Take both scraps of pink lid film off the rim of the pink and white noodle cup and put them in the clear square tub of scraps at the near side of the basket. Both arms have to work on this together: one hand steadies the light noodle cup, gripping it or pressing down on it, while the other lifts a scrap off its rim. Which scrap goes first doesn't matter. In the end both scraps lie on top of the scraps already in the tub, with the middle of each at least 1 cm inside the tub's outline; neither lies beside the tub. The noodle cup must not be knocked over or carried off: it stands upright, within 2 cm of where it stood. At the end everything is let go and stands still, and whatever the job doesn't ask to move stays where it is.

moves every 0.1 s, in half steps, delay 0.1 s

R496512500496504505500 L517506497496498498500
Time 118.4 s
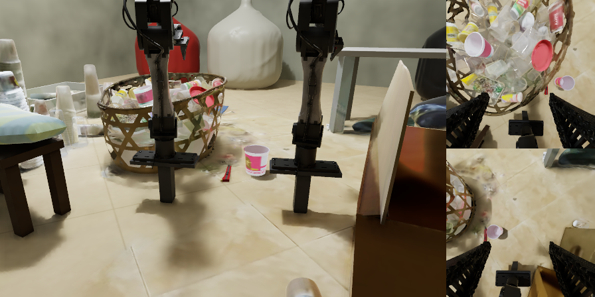C521 R586528544508587548599498487094 L456531558506587549600498490094

R489524502490508511500 L531512493495494496500
R483542503482514520494 L556522487489490493493
R477558505474520527494 L571530483485484490493
R477556500476520526500 L555522483489482493500
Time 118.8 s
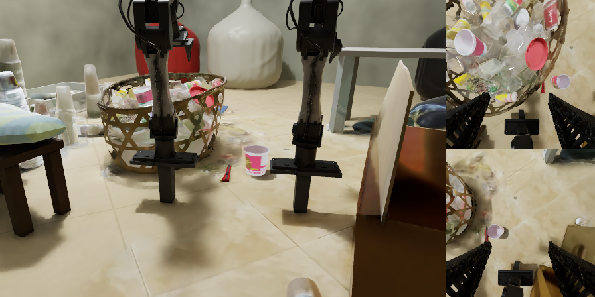C521 R585530545506589545599501484090 L463533557509588546599495489089

R472558496473522528495 L554526481486476492495
R468558494472524531495 L556530480483474491495
R469550495475520529500 L550528482484476493500
R465556496473520533500 L552532482482476494495
